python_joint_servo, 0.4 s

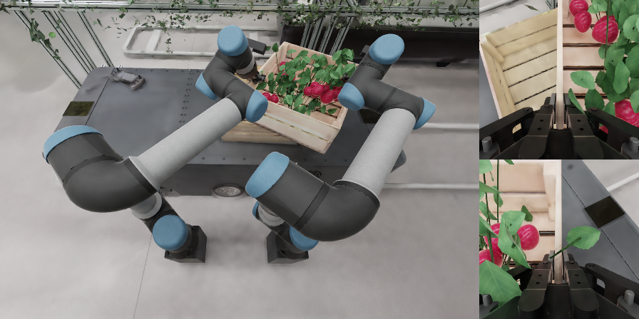R joints -219 -101 98 -119 -85 -9, 508 -461 288, 47 -26 -84, -49 -87 0, 8. L joints -226 -92 90 -122 -81 -14, 539 -55 295, 50 -28 -82, -49 -87 0, 8. Camera -151 9 832, 51 -2 -86, 0 -100 2
right.servo_j([-3.825, -1.758, 1.707, -2.084, -1.478, -0.149])
right.gripper.move(0.008)
left.servo_j([-3.939, -1.612, 1.575, -2.127, -1.407, -0.240])
left.gripper.move(0.008)

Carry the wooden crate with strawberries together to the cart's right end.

right.servo_j([-3.883, -1.729, 1.684, -2.090, -1.452, -0.177])
right.gripper.move(0.000)
left.servo_j([-3.969, -1.555, 1.523, -2.130, -1.403, -0.246])
left.gripper.move(0.000)
